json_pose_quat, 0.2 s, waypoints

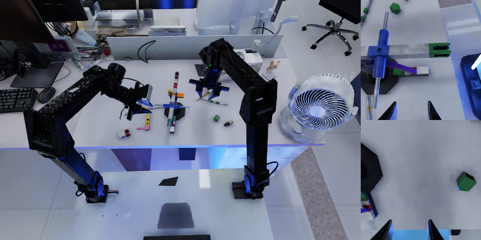R 372 -142 137, -4 14 -99, -22 -97 -13, 32. L 290 95 178, -3 -72 -70, -99 13 -9, 28. Camera -195 -25 835, 54 0 -84, -3 -100 -1
{"right": {"position": [0.372, -0.142, 0.137], "rotation": [0.069, -0.991, 0.108, 0.029], "gripper": 0.032}, "left": {"position": [0.290, 0.095, 0.178], "rotation": [0.265, 0.593, -0.705, 0.286], "gripper": 0.028}}

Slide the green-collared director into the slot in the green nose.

{"right": {"position": [0.389, -0.159, 0.121], "rotation": [0.055, -0.996, -0.063, 0.009], "gripper": 0.033}, "left": {"rotation": [0.262, 0.592, -0.706, 0.287], "gripper": 0.029}}
